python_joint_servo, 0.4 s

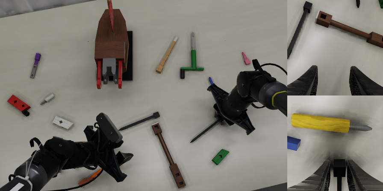R joints 6 110 -54 11 44 58, 289 -240 14, -8 13 -99, -87 -49 1, 21. L joints -29 94 -36 -73 31 92, 221 52 79, 11 -61 -78, -86 -45 24, 40. Camera 76 18 904, 33 -4 -94, -13 -99 0
right.servo_j([0.112, 1.924, -0.945, 0.198, 0.770, 1.013])
right.gripper.move(0.021)
left.servo_j([-0.504, 1.642, -0.625, -1.275, 0.544, 1.604])
left.gripper.move(0.040)

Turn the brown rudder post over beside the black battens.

right.servo_j([0.130, 1.847, -0.998, 0.171, 0.894, 1.007])
right.gripper.move(0.019)
left.servo_j([-0.385, 1.475, -0.681, -1.038, 0.731, 1.609])
